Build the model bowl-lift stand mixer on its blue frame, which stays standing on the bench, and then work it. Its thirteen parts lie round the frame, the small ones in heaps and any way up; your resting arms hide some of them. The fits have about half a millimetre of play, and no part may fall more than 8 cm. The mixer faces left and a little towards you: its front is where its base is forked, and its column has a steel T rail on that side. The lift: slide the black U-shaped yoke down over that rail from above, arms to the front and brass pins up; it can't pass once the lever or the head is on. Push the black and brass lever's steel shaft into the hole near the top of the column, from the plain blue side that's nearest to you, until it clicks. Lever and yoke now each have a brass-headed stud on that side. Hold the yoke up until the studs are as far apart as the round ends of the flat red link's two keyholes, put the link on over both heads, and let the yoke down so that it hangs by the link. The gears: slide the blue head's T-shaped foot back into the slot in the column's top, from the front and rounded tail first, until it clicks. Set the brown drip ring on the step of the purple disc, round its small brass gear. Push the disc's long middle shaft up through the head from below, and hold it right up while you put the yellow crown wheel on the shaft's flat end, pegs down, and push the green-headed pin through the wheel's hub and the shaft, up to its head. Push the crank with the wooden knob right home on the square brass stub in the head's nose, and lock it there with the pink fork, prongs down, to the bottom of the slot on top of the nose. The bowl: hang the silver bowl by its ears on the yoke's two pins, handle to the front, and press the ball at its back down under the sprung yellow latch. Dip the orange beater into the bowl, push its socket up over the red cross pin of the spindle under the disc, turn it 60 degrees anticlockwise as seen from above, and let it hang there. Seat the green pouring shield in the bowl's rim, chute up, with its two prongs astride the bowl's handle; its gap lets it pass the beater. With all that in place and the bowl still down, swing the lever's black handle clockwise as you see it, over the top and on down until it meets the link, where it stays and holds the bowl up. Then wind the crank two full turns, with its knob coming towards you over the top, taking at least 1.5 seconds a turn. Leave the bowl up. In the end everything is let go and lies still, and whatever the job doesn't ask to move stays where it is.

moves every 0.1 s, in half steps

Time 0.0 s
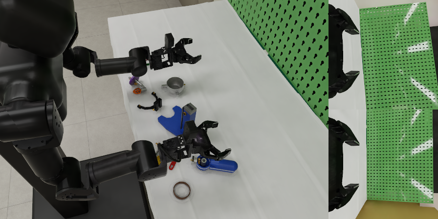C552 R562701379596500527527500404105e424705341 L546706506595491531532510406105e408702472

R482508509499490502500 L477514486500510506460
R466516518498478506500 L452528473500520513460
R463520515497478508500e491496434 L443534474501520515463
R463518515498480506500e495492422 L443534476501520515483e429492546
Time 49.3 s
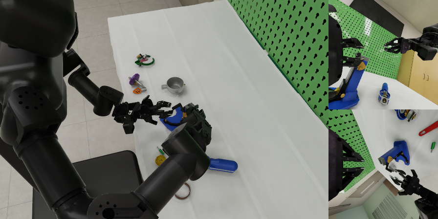C552 R533693402516541590431440540016e471650293 L509715420595472488523592467030e389704473

L480504504
L482504502
L484504503
L484504503
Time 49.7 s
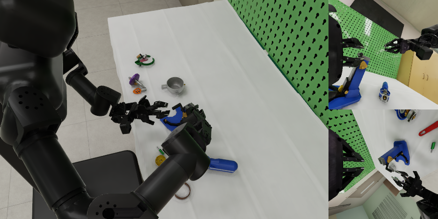C552 R533693402516541590431440540016e471650293 L506716420595472488523592467030e387704473

L485504501
L491502501
hold
hold
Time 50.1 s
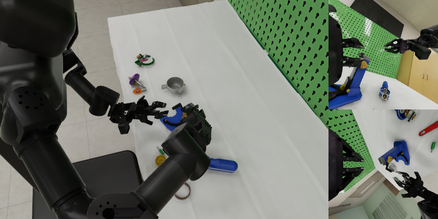C552 R533693402516541590431440540016e471650293 L505717420595472488523592467030e386703475

hold
R491500495485494499521 L495504526495508513500
R484500490469490498521 L493508552488514528500
R488490492465488497514 L493506570489514532500
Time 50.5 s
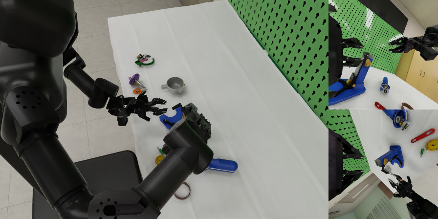C552 R531695400511554583429446545035e474647294 L504719427597485483508592461030e383700483

R485488495465486497500 L492504565490516530500
R487492494465486497500 L491504564488516530500
R487490494465486497500 L492504567490516530500
R486500493465488497500 L492504567490516530500
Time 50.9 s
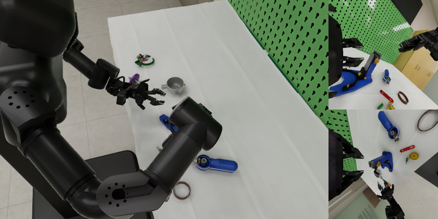C552 R527695398505574567424460550037e480642301 L502721439596506472481586452030e379690498

R487508494466488495500 L491504569490516530500
R486534493465488497500 L492506567490516530500
R486552493467488497500 L494504568490516530500
R484566492471488498500 L496504560493512525500
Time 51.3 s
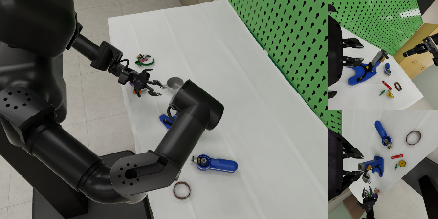C552 R524703396502588547418474552037e485640310 L500723451588524459456573448030e378679510

R487570494475490500500 L500502555495510520500
R490570492477492500500 L497504546493510521500
R488572492479494499500 L498504548495510520500
R486574491479494499500 L498502548495510520500
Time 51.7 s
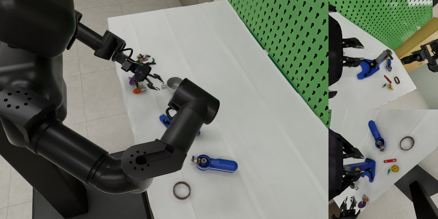C552 R522717394501595532415483551037e488642317 L498724460579535450441562448030e380672515

R486576493477492500500e514506541 L500502549494510519500
R491550495485494501500e511496529 L503500533497506509500
R496544494486494497500 L503502533498504512500
R496558492482494498500 L497504535494508519500
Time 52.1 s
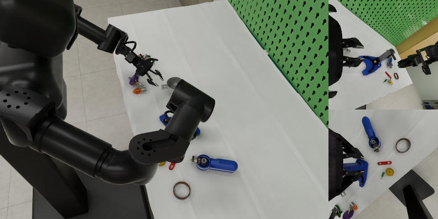C552 R520729393500598520413490549037e490644324 L497725466572542444431551449030e381668517

R486574493477492500500 L500500549494510519500
R489550494485496501500 L503498535497506509500
R491548495485496499500 L505498534497504509500
R494556492484494499500e505506542 L498502531494508517500
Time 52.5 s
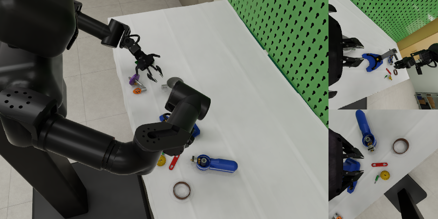C552 R518741392500600508411496546037e491648333 L496726473563547438422540452030e383667519

R486558493483494500500e503506546 L502500537495506513500
R497542490486496497500 L503498528497504509500
R499528496490496499500 L502500520497502508500
R499516497 L502500520495504509500
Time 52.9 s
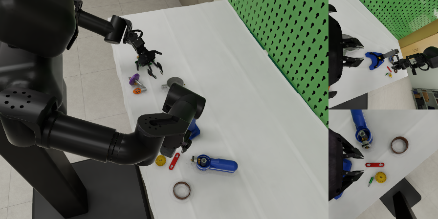C552 R517748391500600500410500543037e491649340 L496726478557550434418533454030e385667519

R498506499 L501502522494506511500
L503500522497504508500
L502498518498502506500
Re504486499 L501498515497504508500
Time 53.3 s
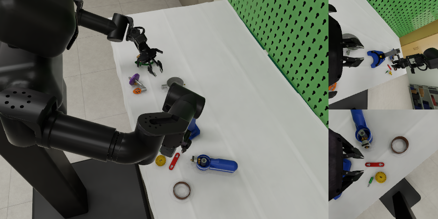C552 R517749391499600499410500543037e491649340 L495727481551552431414526456030e387667519

Re504486499 L501500515497504508500
R505496498 L503500516496502505500
L502500513496502505500
L502500507
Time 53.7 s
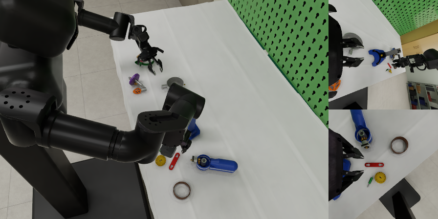C552 R517749391500600499410500543037e492648341 L495727484547552429412521457030e389668518

L504498501
hold
hold
hold
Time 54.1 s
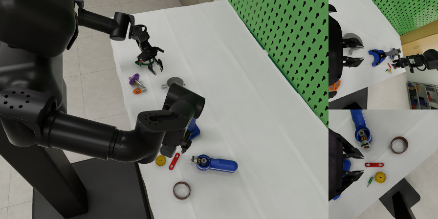C552 R517749391500600499410500543037e491648341 L495727484547552429412521457030e389668518

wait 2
R500528500
R498556499
R493562496
R492554497
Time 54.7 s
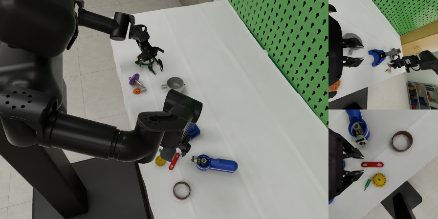C552 R517758391500600499410500543037e491652343 L495727484547552429412521457030e389668518

R496538499
R497530497
R499516497500500500472
R496508499500500500472
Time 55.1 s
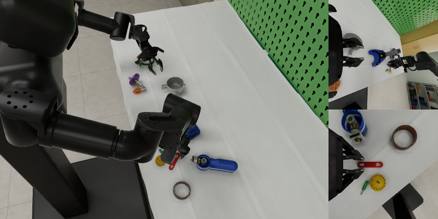C552 R517762391500600499410500543023e490654345 L495727484547552429412521457030e389668518

R498504499500500500481
R498504499500500500490
R498504499500500500490
R498504499500500500490
R498490499
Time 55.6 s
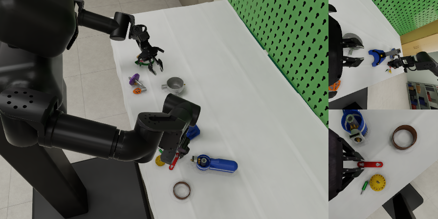C552 R517762391500600499410500543019e490654344 L495727484547552429412521457030e389668518

R498476499
R502454501
R508438503
R507458504
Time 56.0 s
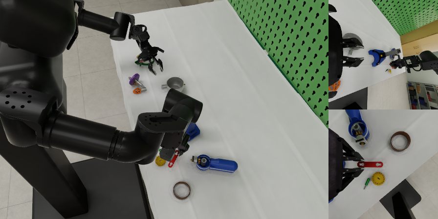C552 R516755390499600499410500543019e491651342 L495727484547552429412521457030e389668518

R505484504
hold
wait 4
R503482510513506492490
R504466518528514486490
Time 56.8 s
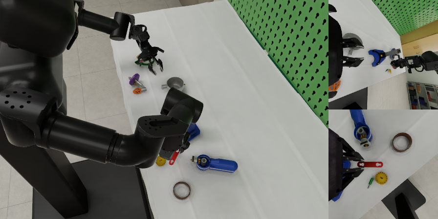C552 R517751393504600506411501546019e491650336 L495727484547552429412521457030e389668518

R500462519532516486490
R498464518532514486490
R495464520532514486490
R496464518532516486490
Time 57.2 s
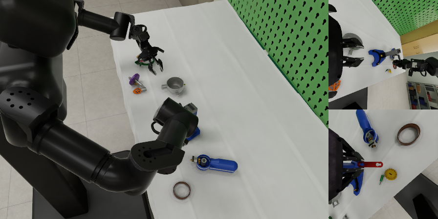C552 R518742397518594528417499556019e486650318 L495727484547552429412521457030e389668518

R495464520532516486490
R497464516531516483490
R496464518531514483490
R494466517530514485490
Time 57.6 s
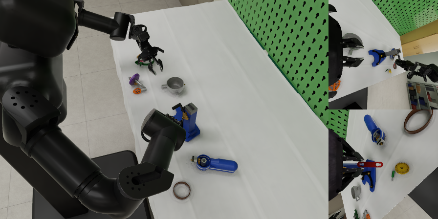C552 R519734401534582546423495564019e479652305 L495727484547552429412521457030e389668518

R497470516530514485490
R497476516532514486490
R495486515532516486490
R492494516530516487490
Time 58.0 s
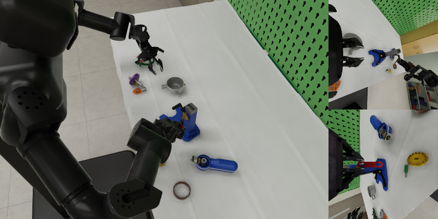C552 R520728405549564559430488571019e473657298 L495727484547552429412521457030e389669518

R491504514525512489490 L513508475499498504525
R492508512522510491490 L526518450496494505525
R492510510520510492490 L532516431492494504517
R492512510520510492490 L530516432492494504500
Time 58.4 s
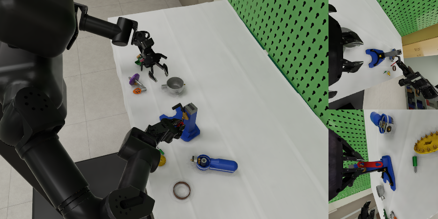C552 R520727408559549564435482574019e468663297 L500731475548552430413516452054e392673515

R494510511520510490490 L532514433494494504500
R492514510520510492490 L532516433494496504500
R492514510520510492490 L534514431493496502500
R494512511520510492490 L533516433494494504500
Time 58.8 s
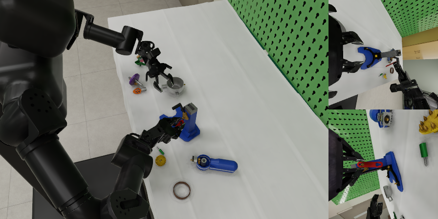C552 R520727411567533566439475575019e465670299 L506735462549552430415510448055e397680510

R494512513520508492490 L531518435494494504500
R494510513520510490490 L532514431492494504500
R496508511520510490490 L533518433494494504500
R496508511518508491490 L531516441494494504500
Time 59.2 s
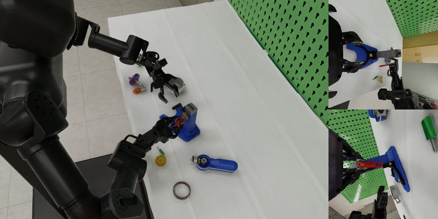C552 R520727413574518565442469575019e461679304 L513740449551551430417505444055e403686504

R497506508512506496490e477532518 L520508460495496502500
R496506507510504497490e480528516 L517508470497496501500
R498504506510506495490 L516510472497496501500
R498506506510504495490 L515508469497498503500
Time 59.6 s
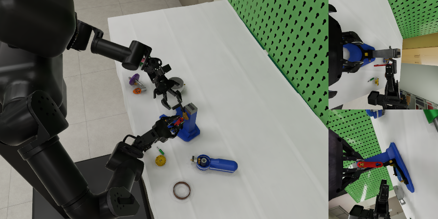C552 R520728415577510563443465575019e458684308 L516742442551550430419502442055e406689499

R498504506508504496490 L512508477
R499504504505504498490 L512504483500498500500
R497502503505502498490 L509504486
R497502501505502498490 L508504488497498501500
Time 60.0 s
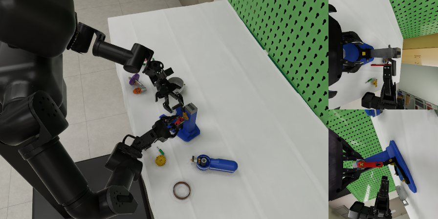C552 R520728415579506562444463574019e456687310 L518743439551550430419501441055e408690497

R499502504505502498490 L508504488
R499502504 L508504488
R499502504505500498490 L506504487500498500500
L504502493
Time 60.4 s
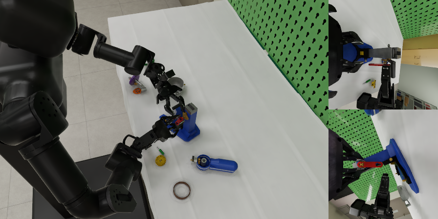C552 R520728416579503561444462574019e455688312 L519743436552549430420499440055e409691495

R497502501
hold
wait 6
L512510483
L526520469
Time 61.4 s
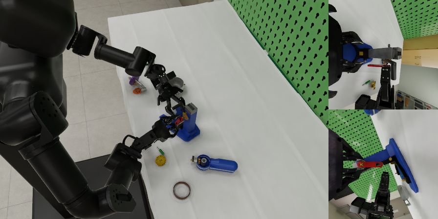C552 R520728416579502561444461574019e455689312 L520744435552550431420500440055e410691494

L525520464
L522518472
L518514479
L512510483
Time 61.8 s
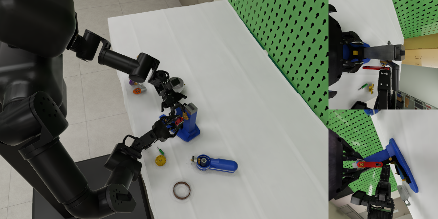C552 R520728416579502561444461574019e455689312 L525749429552550430420500440055e416693488

L507504492500498500475
L503502499500498500475
L500500500500500500483
L500500500500500500488
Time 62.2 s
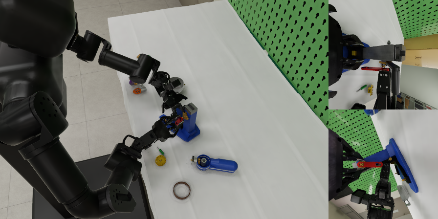C552 R520728416579502561444461574019e455689312 L525749428552550431420500439043e416694487

L500500500500500500488
L500500500500500500488
L500484500
L500468500
L500458500
L500458500
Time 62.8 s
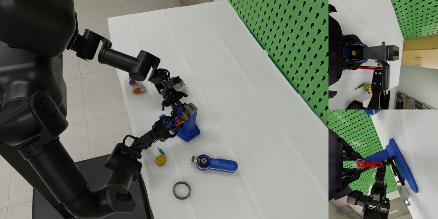C552 R520728416579502561444461574019e455689312 L525744428552550431421499439043e416693489

L500458500
L500460500
L500468500
L500476500
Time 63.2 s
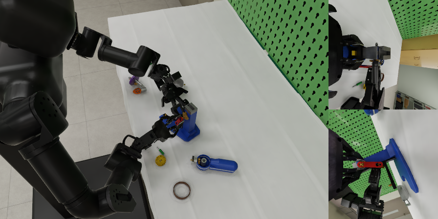C552 R520728416579502561444461574019e455689312 L525738428552550431421500439043e415692491

L502486501
L502492501
L500496500
L500496500
L500496500
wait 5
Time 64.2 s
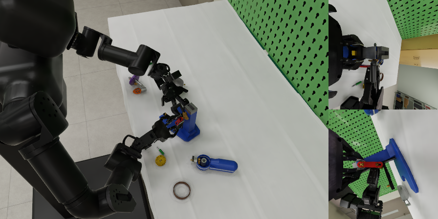C552 R520728416579502561444461574019e455689312 L525736428552550431420500439043e415691491

hold
R500498500504502493490
R501498498510502489490
R498504499506500494490
R499506497
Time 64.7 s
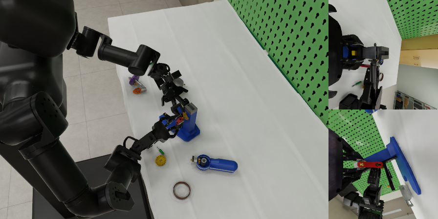C552 R520728416579495561443461572019e453691315 L525736428552550431420500439043e415691491

hold
hold
hold
hold
hold
hold
hold
R502498501
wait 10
R502500501
R504500501
R505500504
R507500504
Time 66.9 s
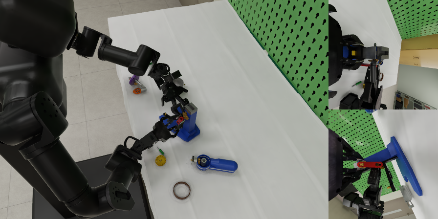C552 R521727416579495561443461572019e453691315 L525736428552550431420500439043e415691491

R503500503
hold
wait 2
R503502503
R505502504499498502490
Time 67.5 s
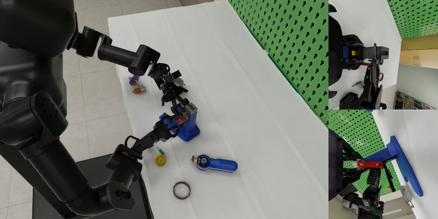C552 R522728416579495561442461572019e454691316 L525736428552550431420500439043e415691491

R505500504
R503500503497498503490
R503500503
R505500504
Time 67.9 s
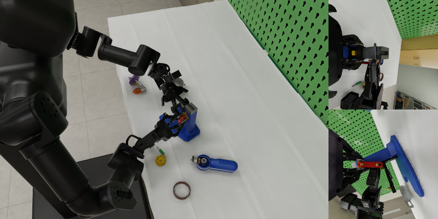C552 R523727417579497562442461572019e455690315 L525736428552550431420500439043e415691491

R505502504499498502490
R504500506
R501500503
hold
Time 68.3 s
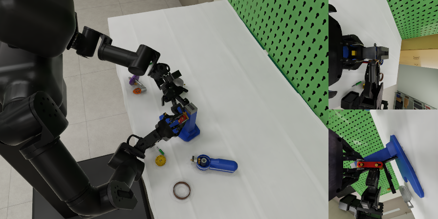C552 R523728417578498562442461572019e455690316 L525736428553550431421500439043e415691491

hold
hold
R499498502499498502514
R499498502499498502508
R498500499500500500505
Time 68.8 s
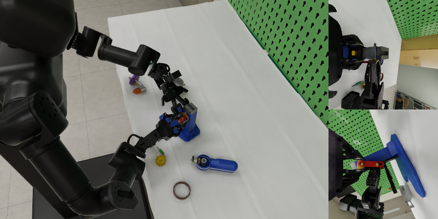C552 R524727418578499563442461571027e456689315 L525736428552550431421500439043e415691491

R498504499
R498504499
hold
R483502488
R469502474
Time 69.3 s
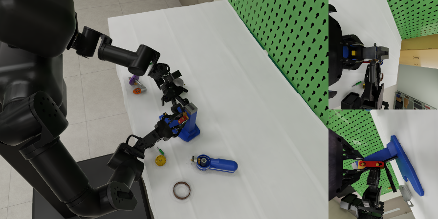C552 R522727416578499562442461571027e455689314 L525736428552550431420500439043e415691491

R475504481
R480502485
R480498485
R479502482
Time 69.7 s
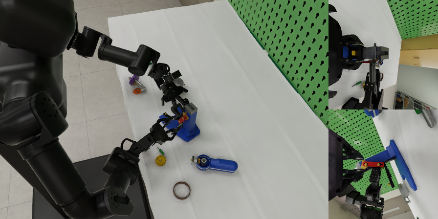C552 R517728413578499563442461571027e453689310 L525736428552550431420500439043e415691491

R482502485
R487500489
R488500492
R488498492
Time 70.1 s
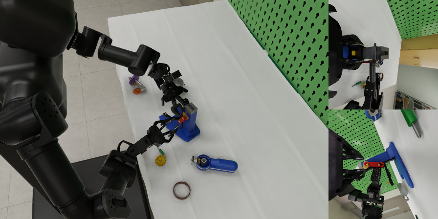C552 R514728411578499563442461572027e452688308 L525736428552550431420500439043e415691491

R487500489
R489500490
R494500494
hold
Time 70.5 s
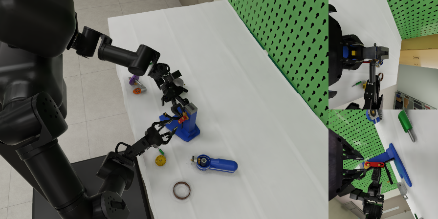C552 R513728409578499563442461571027e451688307 L525736428552550431420500439043e415691491

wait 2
L500504500
L500510500
L500514500
L501518498
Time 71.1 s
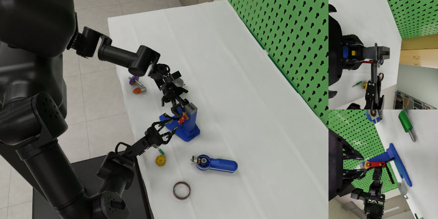C552 R513728409578499563442461571027e451688307 L525738428552550431420500440043e415692491

L500516500
L500514500
L501510498500500500514
L501506498500500500505
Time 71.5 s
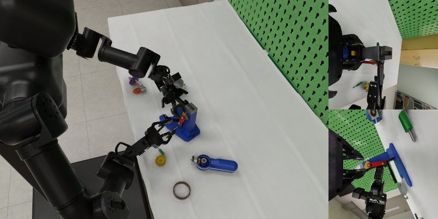C552 R513728409578499563442461571027e451688307 L525739428552549431420500440047e415692490

hold
L499506502
L499506502
hold
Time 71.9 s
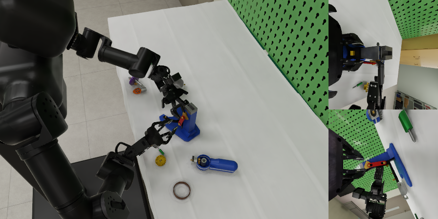C552 R513728409578499563442461571027e451688307 L525740428552549431420500440048e415692490

hold
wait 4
L488490515
L478480526
L485482526
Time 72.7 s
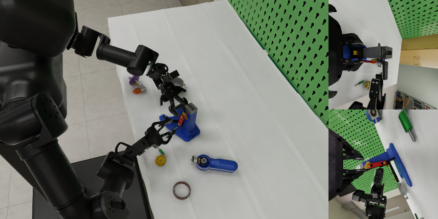C552 R513728409578499563442461571027e451688307 L523738430552550431420500440048e413691492

L487486521
L485486520
L486486523
L490488518
